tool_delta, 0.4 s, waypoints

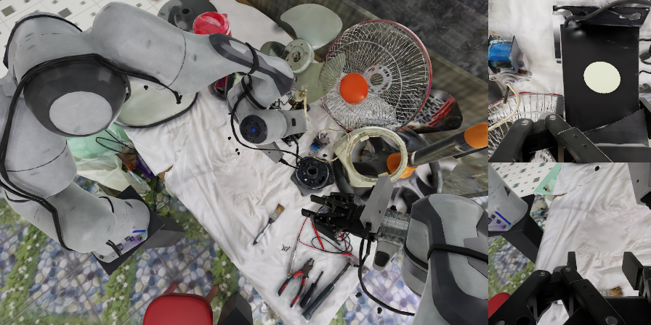R 174 636 83, -77 53 35, 58 38 72, 50. L 173 773 404, 45 77 46, -72 0 70, 71. Camera 875, 0 95 30, 100 0 0

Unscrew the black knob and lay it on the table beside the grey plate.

R510533554518519536500 L539517428526497530459
